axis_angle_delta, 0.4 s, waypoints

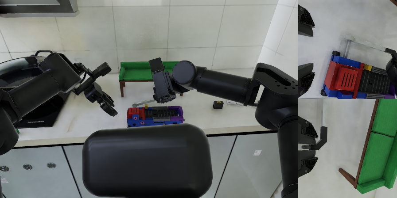R 652 -122 79, 70 -21 -69, -1 -96 28, 12. L 630 122 48, 15 -55 -82, -97 -26 0, 55. Camera -67 20 562, 83 -7 -55, -8 -100 0

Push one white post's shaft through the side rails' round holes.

right position: -0.9 0.0 0.0; rotation: -0.68 0.13 0.72 0.5; gripper: 0.0
left position: 0.0 0.0 0.0; gripper: 5.6
